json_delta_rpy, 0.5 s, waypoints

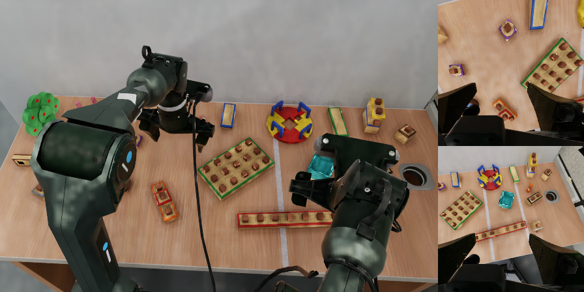R 186 -217 158, 44 -8 -89, -18 -98 0, 100. L 348 87 82, 6 0 -100, -22 -98 -1, 99. Camera -112 -31 712, 58 3 -81, 6 -100 0

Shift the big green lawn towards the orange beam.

{"right": {"position": {"x": -0.1, "y": -0.1, "z": -0.1}}, "left": {"position": {"x": -16.9, "y": -131.7, "z": -27.1}, "rotation": {"roll": 0.6, "pitch": 3.3, "yaw": -37.4}, "grip": 1.00}}
